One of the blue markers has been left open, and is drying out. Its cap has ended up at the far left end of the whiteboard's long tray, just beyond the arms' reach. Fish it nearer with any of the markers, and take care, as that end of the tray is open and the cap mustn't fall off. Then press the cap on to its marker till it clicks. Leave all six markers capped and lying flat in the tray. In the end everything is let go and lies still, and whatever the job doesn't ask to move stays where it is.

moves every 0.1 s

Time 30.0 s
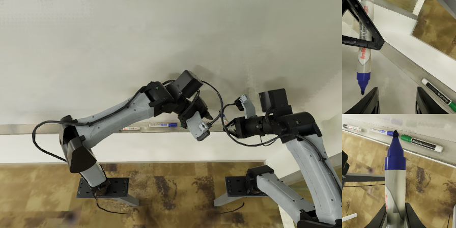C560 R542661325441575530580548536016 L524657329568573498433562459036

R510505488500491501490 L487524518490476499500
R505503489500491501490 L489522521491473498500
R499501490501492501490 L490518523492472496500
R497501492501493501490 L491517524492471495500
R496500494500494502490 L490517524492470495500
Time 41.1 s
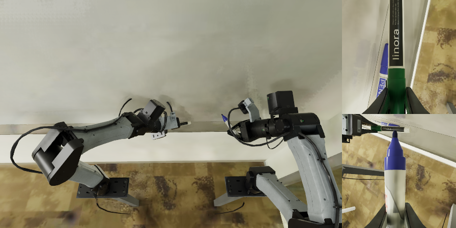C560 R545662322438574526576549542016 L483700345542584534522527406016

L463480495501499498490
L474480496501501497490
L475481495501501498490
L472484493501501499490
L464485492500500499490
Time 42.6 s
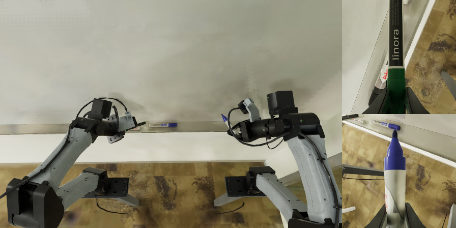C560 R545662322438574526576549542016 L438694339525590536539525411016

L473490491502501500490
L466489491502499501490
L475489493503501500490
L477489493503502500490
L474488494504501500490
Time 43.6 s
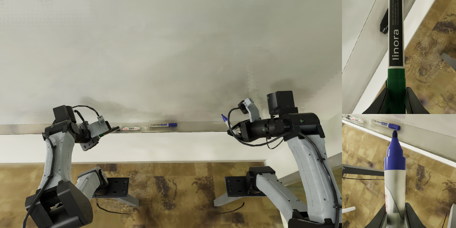C560 R545662322438574526576549542016 L409694332512593536553525419016

L474481504508501502490
L475482505508502502490
L472483504508501503490
L463482503508498504490
L472482505508500504490
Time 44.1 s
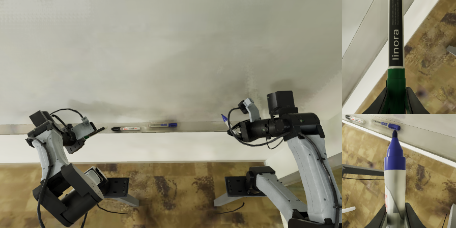C560 R545662322438574526576549542016 L394693329505593537559527424016

L472481507508501504490
L468481508509500504490
L459481507510497505490
L468482508510499505490
L468481510510500506490
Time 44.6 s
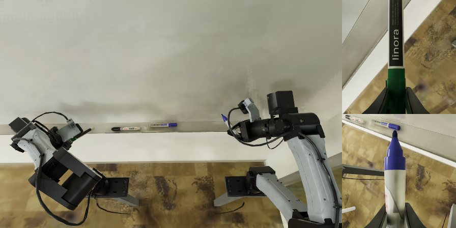C560 R545662322438574526576549542016 L381693326500593537564528429016

L464480510510500506490
L454480510510497507490
L464481510510499507490
L464480511510499508490
L461480510510498508490
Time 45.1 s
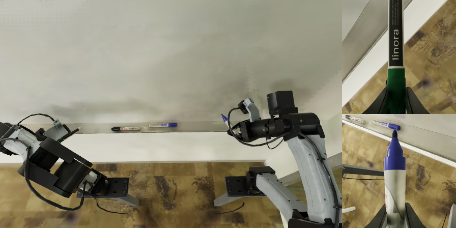C560 R545662322438574526576549542016 L368692325495592539568532434016

L452479509510496508490
L461480510509498507490
L461480510509498507490
L460479511509498508490
L452479509510496508490
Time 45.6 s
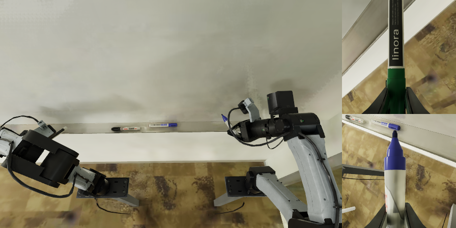C560 R545662322438574526576549542016 L352692323488591541572536441016

L461480509509498508490
L460479509509498508490
L458479510509498508490
L450479510510496509490
L460480509509497508490
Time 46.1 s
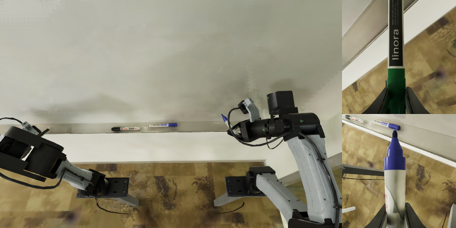C560 R545662322438574526576549542016 L337692322481589542574541447016

L460479509509497508490
L457478510509496508490
L450478510510495508490
L459479509509496507490
L460479508510495507490
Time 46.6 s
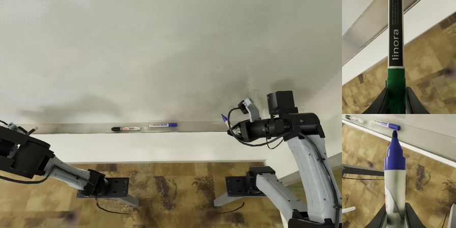C560 R545662322438574526576549542016 L323692322474586543576546453016

L457478509510495508490
L450478509510494508490
L458478509509495508490
L458478509509495508490
L457477509510495508490
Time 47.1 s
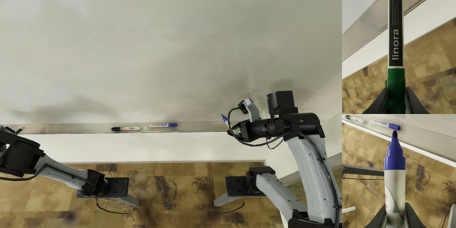C560 R545662322438574526576549542016 L309692321468584544577550461016

L448477509510494509490
L458478508509495508490
L459478508509495508490
L457478508510494509490
L448477508510493510490
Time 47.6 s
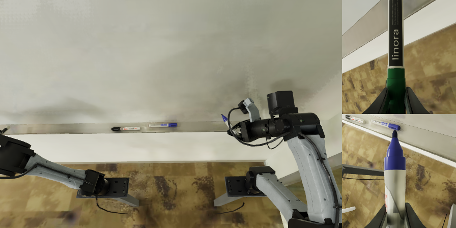C560 R545662322438574526576549542016 L293692321460580545577556470016

L457478507509494509490
L456478507509494509490
L454476507509494510490
L448476507509493511490
L457477506508494510490
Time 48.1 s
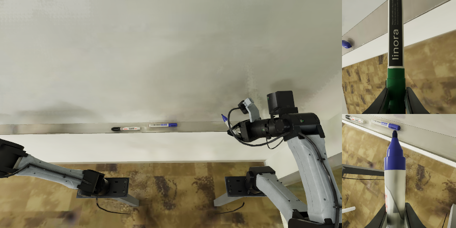C560 R545662322438574526576549542016 L278693322452575545576562479016

L463478505508494509490
L466477504507495508490
L466475504507495509490
L469476503506495508490
L475478502505496507490
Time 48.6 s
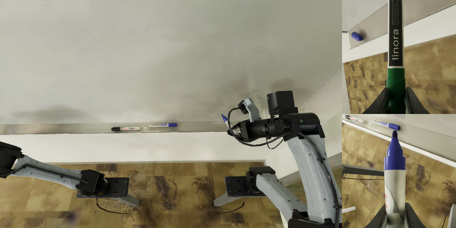C560 R545662322438574526576549542016 L268694322446571545575565486016

L478477502505497507490
L483478502505498507490
L484478502504498507490
L482478502504498507490
L480477503504498507490
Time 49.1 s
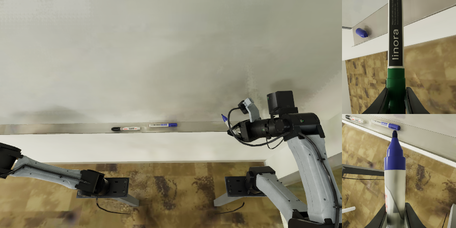C560 R545662322438574526576549542016 L265694322444570545574566488016

L480478503505498507490
L485478502504498506490
L489479502504498505490
L491478502504499506490
L491478502504499506490
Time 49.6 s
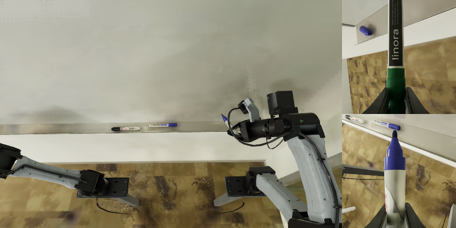C560 R545662322438574526576549542016 L263694322443569544574567490016

L491478502503500506490
L491478502503500506490
L492478502503500506490
L492478502503500506490
L492478502503500506490
L492478502503500506490
L491478502503500506490
L492479502503500506490
L493480502503500505490
L495484502503500504490
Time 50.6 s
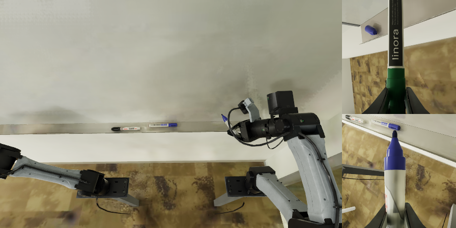C560 R545662322438574526576549542016 L261692322441568544572568491016

L496485503502500503490
L496485503502500504490
L496485503502500503490
L497486502502500503490
L497487503502501503490
L497487503502501503490
L497487502502501503490
L497487503502501503490
L497487503502501503490
L497487503502501503490
L497487503502501503490
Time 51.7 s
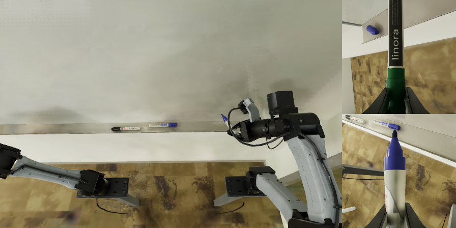C560 R545662322438574526576549542016 L261691322441567544572569492016

L494487502501500504490
L491489502501499505490
L484492502499496509490
L477497501498494511490
L468501501496490515490
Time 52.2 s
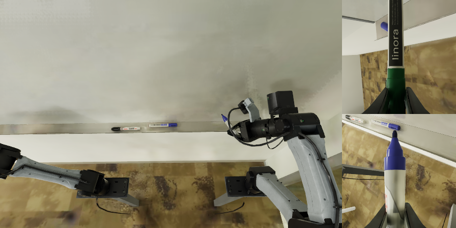C560 R545662322438574526576549542016 L256688321434562542566575493016

L462505501494488518490
L460505504494486520490
L460500508494486522490
L461494509494486524490
L464490507495486524490
